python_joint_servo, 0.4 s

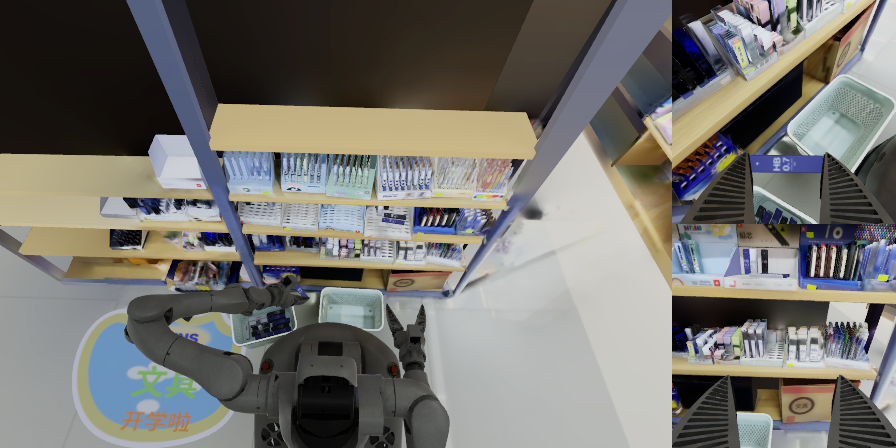R joints -128 3 9 -164 4 -17 5, 338 -270 539, 93 -2 -37, -1 -100 4, 116. L joints -58 71 148 -131 -76 19 17, 453 133 384, 44 -40 -81, -74 -67 -7, 83. Camera -109 -12 1783, 54 0 -84, 2 -100 1
right.servo_j([-2.237, 0.056, 0.155, -2.857, 0.070, -0.291, 0.092])
right.gripper.move(0.116)
left.servo_j([-1.016, 1.246, 2.587, -2.283, -1.331, 0.337, 0.291])
left.gripper.move(0.083)

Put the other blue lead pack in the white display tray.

right.gripper.move(0.117)
left.servo_j([-0.988, 1.076, 2.433, -2.431, -1.636, 0.228, 0.656])
left.gripper.move(0.060)
